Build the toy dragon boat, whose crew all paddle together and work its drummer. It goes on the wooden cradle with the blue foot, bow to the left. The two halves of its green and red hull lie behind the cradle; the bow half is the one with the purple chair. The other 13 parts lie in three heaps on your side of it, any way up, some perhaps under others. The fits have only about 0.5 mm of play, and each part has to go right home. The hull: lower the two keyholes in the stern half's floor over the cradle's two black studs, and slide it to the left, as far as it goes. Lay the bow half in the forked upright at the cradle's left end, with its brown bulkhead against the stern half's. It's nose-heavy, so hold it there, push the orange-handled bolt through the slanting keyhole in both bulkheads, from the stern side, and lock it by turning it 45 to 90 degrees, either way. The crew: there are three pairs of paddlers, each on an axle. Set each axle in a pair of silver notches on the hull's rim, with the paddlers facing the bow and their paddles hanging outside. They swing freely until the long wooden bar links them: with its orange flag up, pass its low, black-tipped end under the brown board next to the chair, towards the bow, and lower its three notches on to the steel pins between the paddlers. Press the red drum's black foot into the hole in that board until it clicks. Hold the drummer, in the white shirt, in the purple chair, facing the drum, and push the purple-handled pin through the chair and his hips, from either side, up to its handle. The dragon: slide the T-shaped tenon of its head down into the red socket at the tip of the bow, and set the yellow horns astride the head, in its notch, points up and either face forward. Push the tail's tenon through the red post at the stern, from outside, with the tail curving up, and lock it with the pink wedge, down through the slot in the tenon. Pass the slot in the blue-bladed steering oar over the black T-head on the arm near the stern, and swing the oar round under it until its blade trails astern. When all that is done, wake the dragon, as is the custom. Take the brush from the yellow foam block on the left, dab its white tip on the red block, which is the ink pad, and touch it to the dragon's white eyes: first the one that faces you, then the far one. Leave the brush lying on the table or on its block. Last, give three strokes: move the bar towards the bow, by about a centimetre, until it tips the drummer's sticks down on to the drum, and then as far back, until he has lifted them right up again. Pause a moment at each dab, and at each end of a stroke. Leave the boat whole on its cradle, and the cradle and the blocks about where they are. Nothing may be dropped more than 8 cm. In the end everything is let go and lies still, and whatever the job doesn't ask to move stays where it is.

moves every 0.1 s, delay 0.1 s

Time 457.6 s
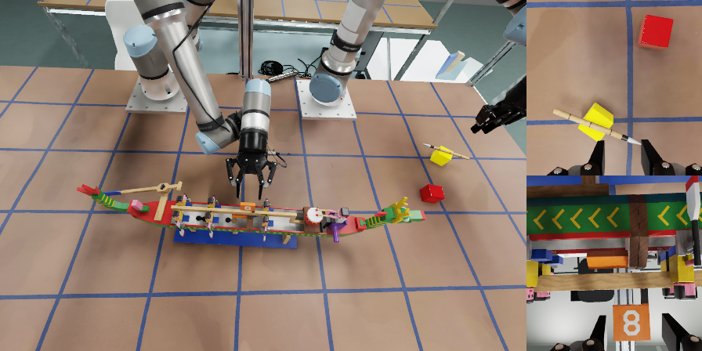C560 R498629305496527404600500495049 L679625367500600500400500498033

R500497504
R500497505
R500497504
R499497503
R499497502
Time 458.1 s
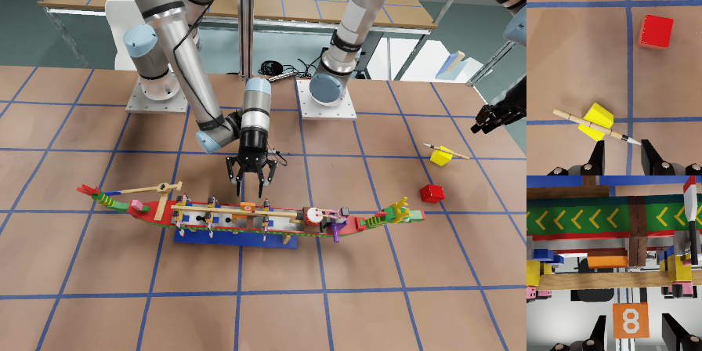C560 R498629306496527404600500495049 L679625367500600500400500498033

R499497502
R500497501
R500497501
R500498501
hold
hold
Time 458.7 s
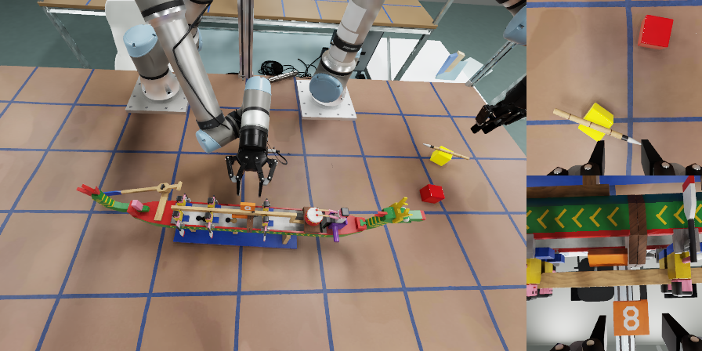C560 R498629306496527404600500495049 L679625367500600500400500498033

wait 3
L501501500
L502501500501502501500
L505502500501506502500
L508503499502510504500
L511505498502515506500
L514506498503519507500
L517508497503523509500
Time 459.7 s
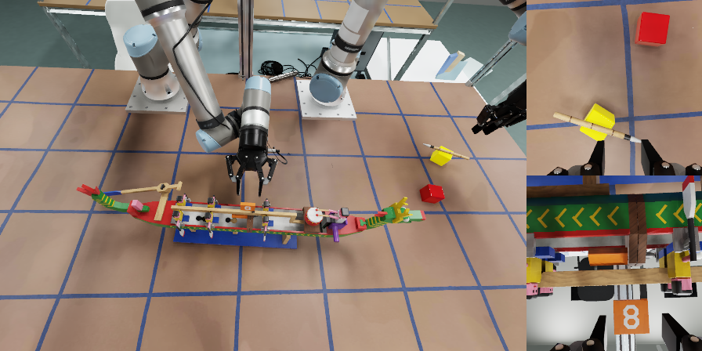C560 R498628306496526404600500495049 L681626367497600502400497507033

L520510497503527511500
L522512497502530513500
L524514497502533514500
L525515497501535516500
L526517498500538517500
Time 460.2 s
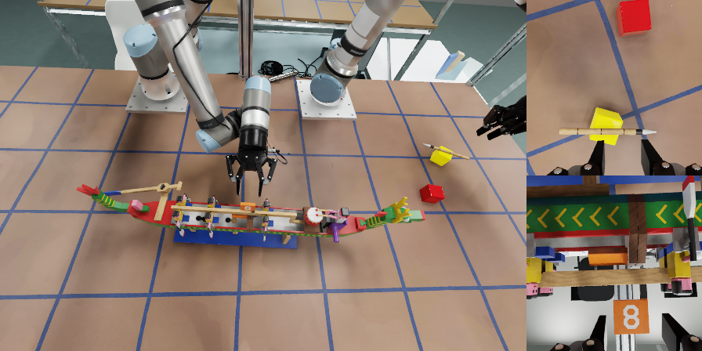C560 R498628306496526404600500495049 L686629366487599507406486532033

L526519498498539519500
L527521499497541520500
L527522500495542522500
L526524500493542523500
L525525501492542524500
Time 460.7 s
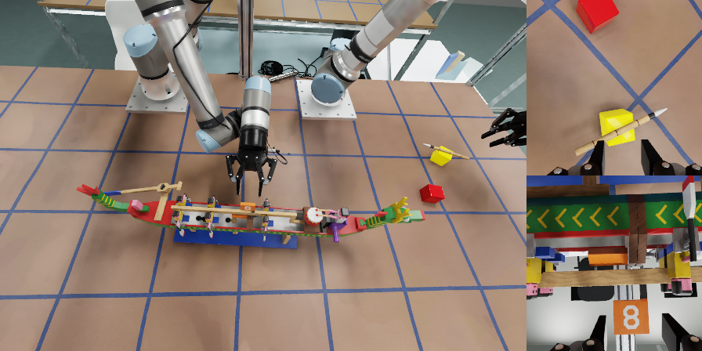C560 R498628306496526404600500495049 L695635365470594514435469570033

L524526502490541524500
L523526502488540525500
L521527503487538525500
L520527504486537525500
L518527504485535524500
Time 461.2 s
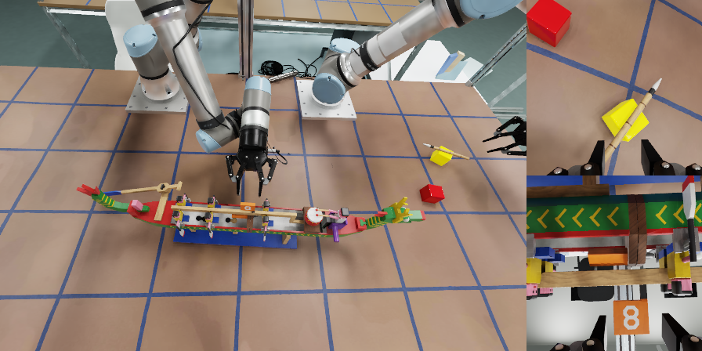C560 R498628306496526404600500495049 L701642366456587520474467591033

L516526505484533524500
L514525505484530523500
L512524505484528522500
L510522505485525520500
L508520505486522518500
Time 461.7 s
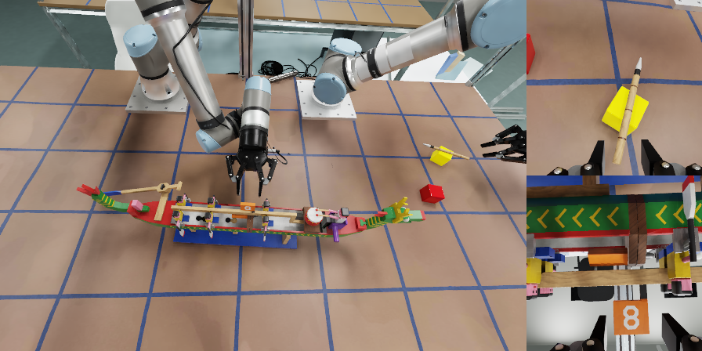C560 R498628306496526404600500495049 L706651367442578524516482597033

L507518504488519516500
L506515504489515514500
L504512503491512511500
L503509503494508508500
L502506502496505505500
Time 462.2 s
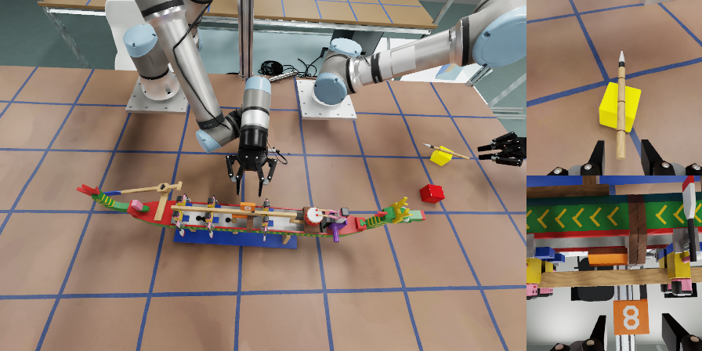C560 R498628306496526404600500495049 L708655368435572526533496594033

L501503501498503503500
hold
hold
hold
hold
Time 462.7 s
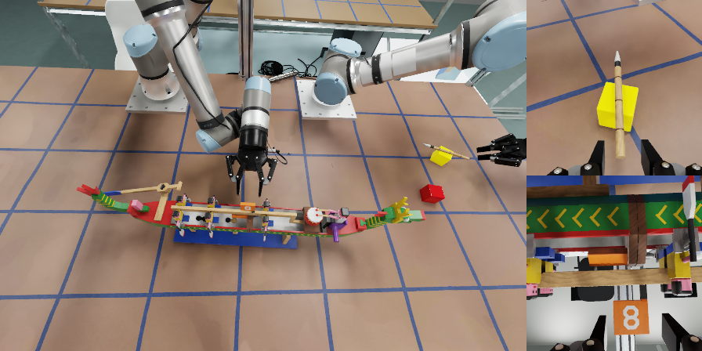C560 R498628306496526404600500495049 L708656368434570527537499593033

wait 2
L497505501
L493509503
L489514504
L487516504
L486516504
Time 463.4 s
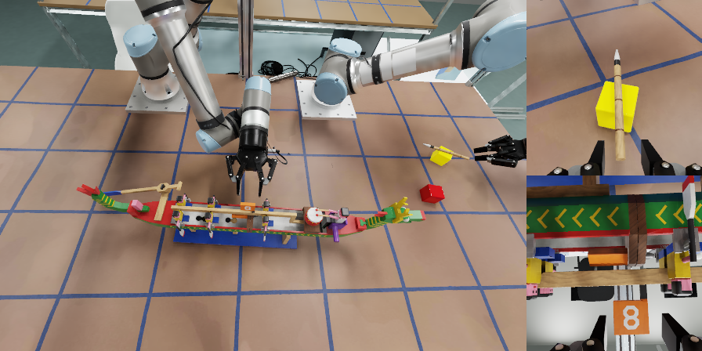C560 R498628306496526404600500495049 L706659369433570527537500593033

L486516504499501499500
L489512503
L489511503
L490510503
L490509503
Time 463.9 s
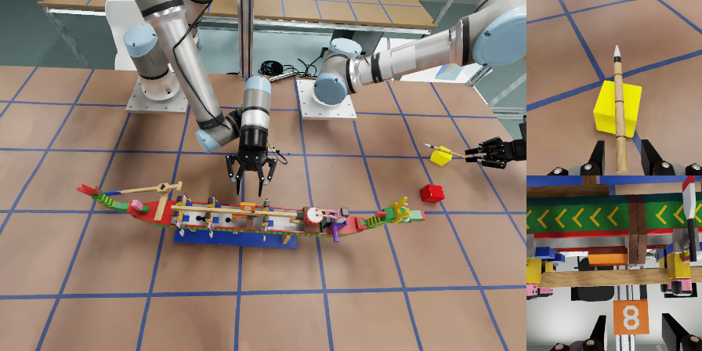C560 R498628306496526404600500495049 L703663371434570527538500593033

L490508503
L491507502
L493505502
L495503501
L497501500
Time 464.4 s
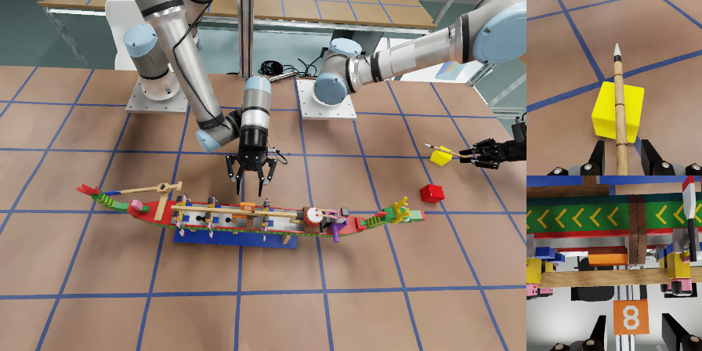C560 R498628306496526404600500495049 L700666371434570527538500593033

L498500500500500499467
L499499500500500499467
L499499499500500499467
hold
L500499500500499500479
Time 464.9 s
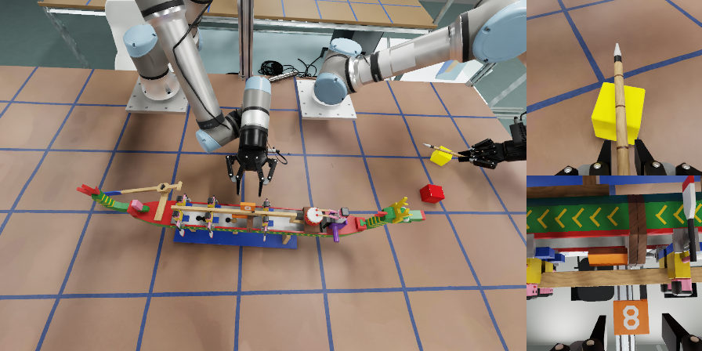C560 R498628306496526404600500495049 L700666372435571527538500593015

L500500500500499500490
L500500500500499500490
L500500500500500500490
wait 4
L501498501
L501496500
L500490500
L500485500
L500480500
L500480500
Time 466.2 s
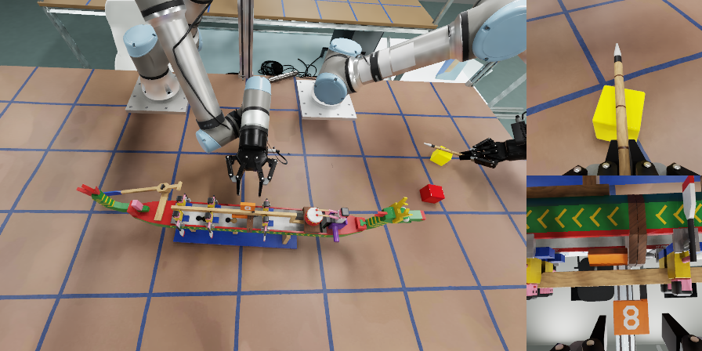C560 R498628306496526404600500495049 L700663372435571527538500593010

L500485500
L500490500
L500494500
L500497499
L500498499
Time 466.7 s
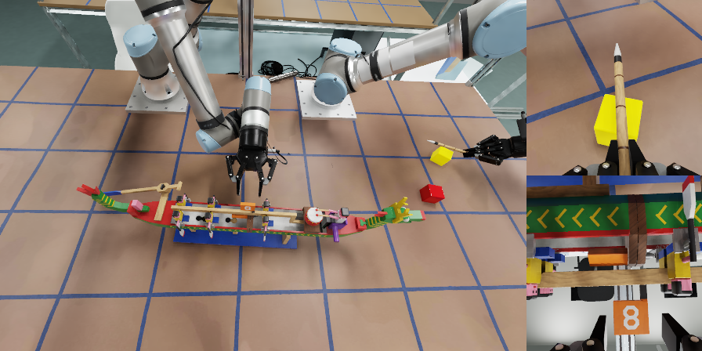C560 R498628306496526404600500495049 L700660372435571527538500593010

hold
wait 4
L500500498501499499490
L499497493503498496490
L498494486505495491490
L497490477508492484490
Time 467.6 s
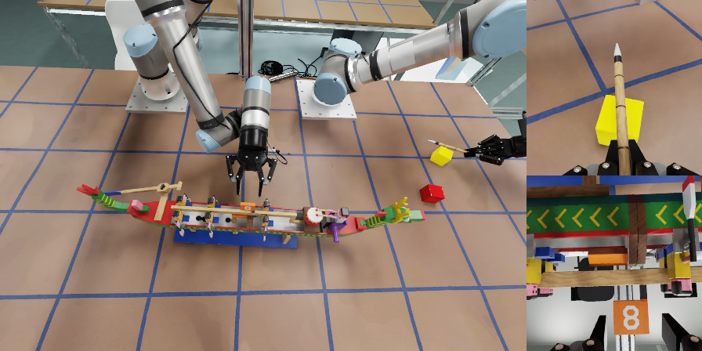C560 R498628306496526404600500495049 L700659370436572527537498593010

L494486468510489478490
L492481460511486472490
L490476453511483468490
L487471448509480465490
L485467445507478464490
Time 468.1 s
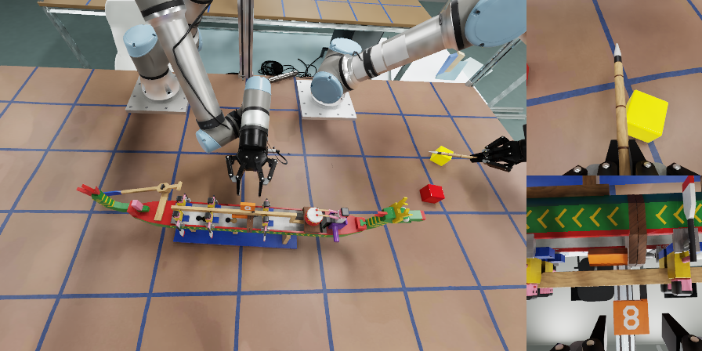C560 R498628306496526404600500495049 L698654359453584528521480596010

L482464444504476464490
L480463446502476466490
L480463450499476469490
L480466456497478473490
L483471464497481478490
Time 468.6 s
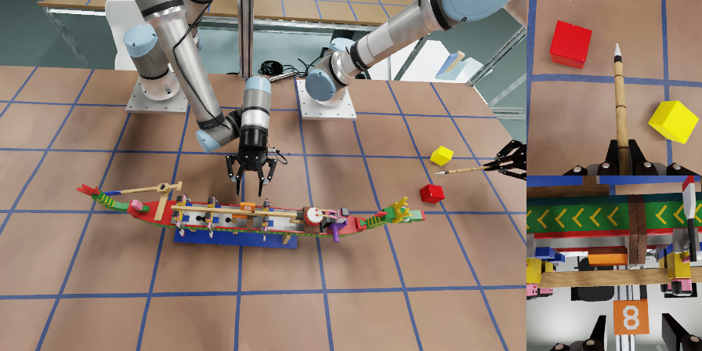C560 R498628306496526404600500495049 L693644344477595523493475596010

L486478474497486483490
L491486483498491489490
L495492491499494494490
L497496496499497497490
L499499499
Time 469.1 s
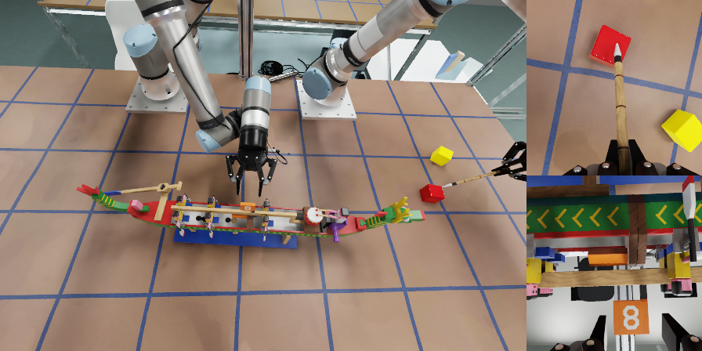C560 R498628306496526404600500495049 L689637336490598518475480595010

hold
hold
hold
hold
L500503501
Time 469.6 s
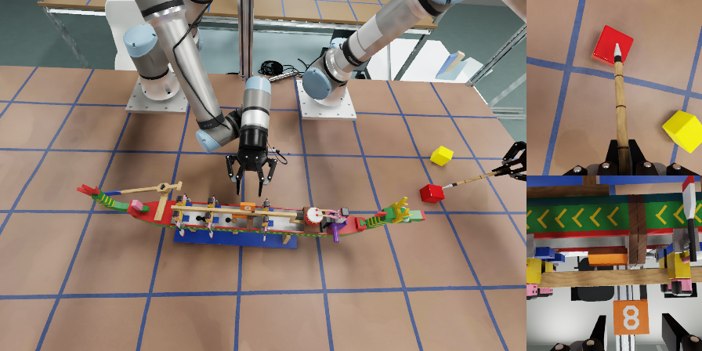C560 R498628306496526404600500495049 L689637336491598517475481595010

L500505501
L500507501
L501507501
L501508501
L501508501
L500509501
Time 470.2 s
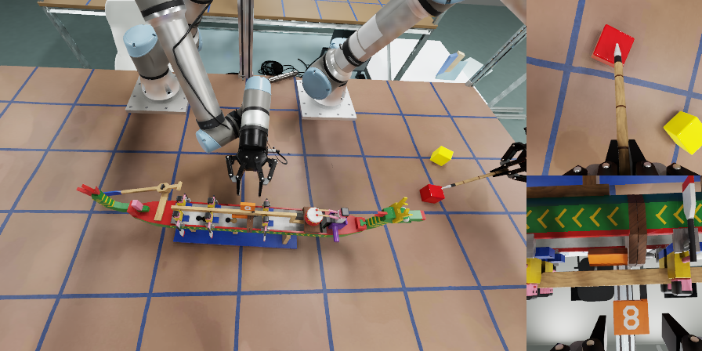C560 R498628306496526404600500495049 L689639336491598517475481595010

L500508501
L500507501
L501506500
L501506500
L501506500
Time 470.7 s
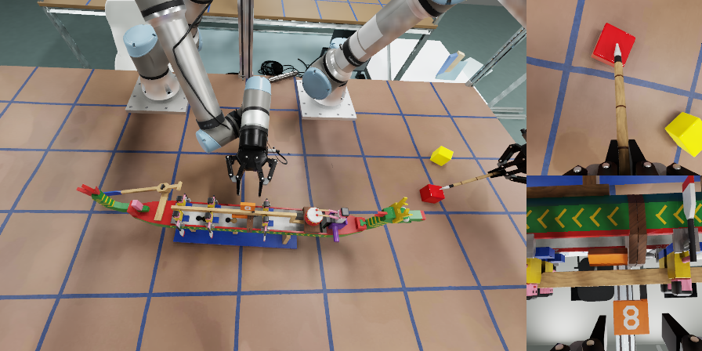C560 R498628306496526404600500495049 L689641336491598517474481595010

L500506500
L500506501
L500506501
L500506500
L500506500
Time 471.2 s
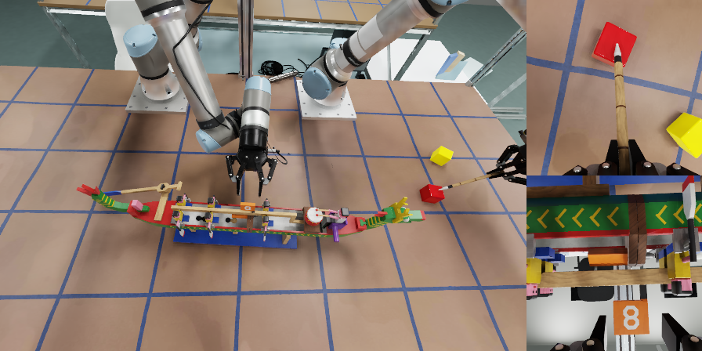C560 R498628306496526404600500495049 L689642336491598517474481595010

L501506500
L500506500
L500506500
L500506500
L500505500
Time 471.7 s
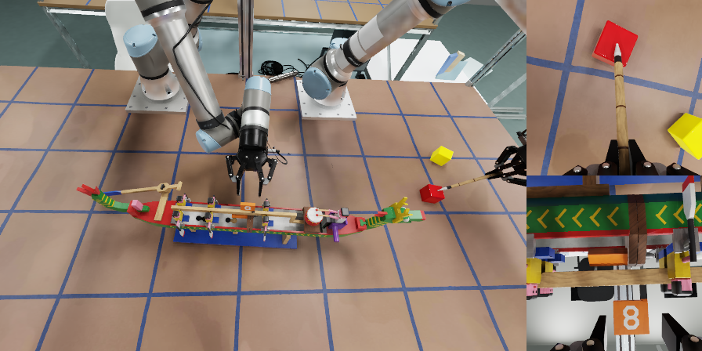C560 R498628306496526404600500495049 L689643336491598517474481595010

L500504500
L500503500
L500502500
L500502500
hold
hold
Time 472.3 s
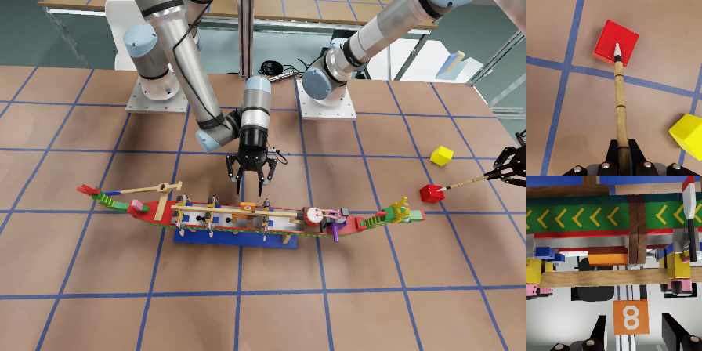C560 R498628306496526404600500495049 L689644336491598517475481595010

hold
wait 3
L501493500
L501487500
L501481500
L500477500
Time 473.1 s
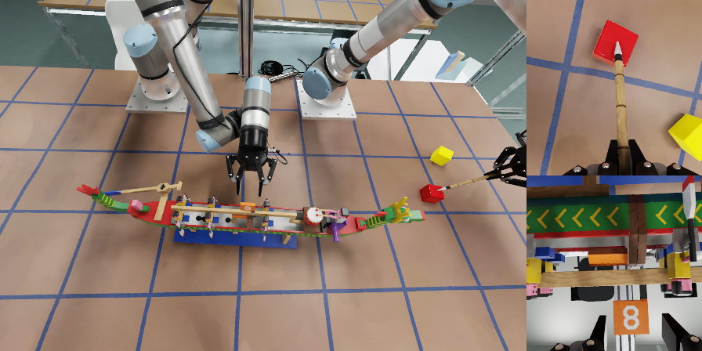C560 R498628306496526404600500495049 L689643336490598518475480595010

L500480500
L500486501
L500491501
L501494501
L501496500
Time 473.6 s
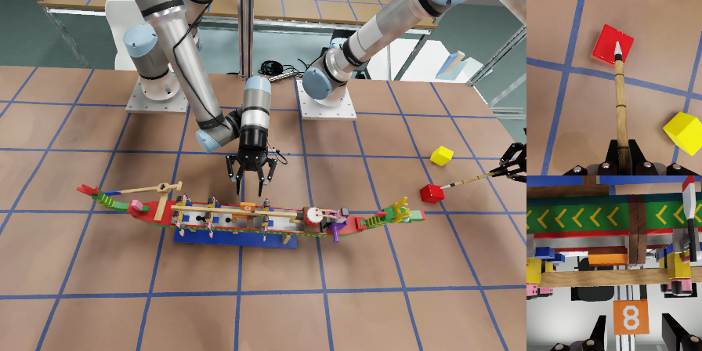C560 R498628306496526404600500495049 L689639336490598518475480595010

L501497500
L501498500
hold
hold
hold
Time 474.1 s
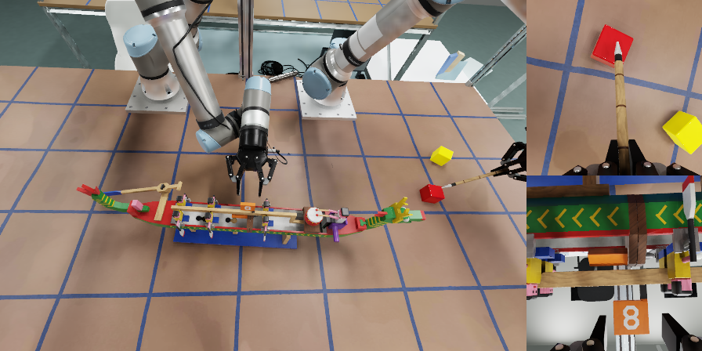C560 R498628306496526404600500495049 L689638336490598517475481595010

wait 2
L493498498499498502490
L473490493497492504490
L444479486494484507490
L411467480492475511490
L381456475491467515490
L399463480493472513490
L386458481493468516490
